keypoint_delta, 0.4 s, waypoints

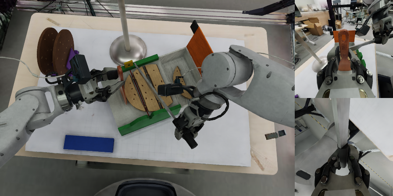R 91 712 118, -36 81 -47, 78 54 33, 13. L -77 664 273, 93 4 37, 37 0 -93, 25. Camera 906, 0 95 31, 100 0 0

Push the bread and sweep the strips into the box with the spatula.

R565488491506512519484498513 L500500500491500524509500477
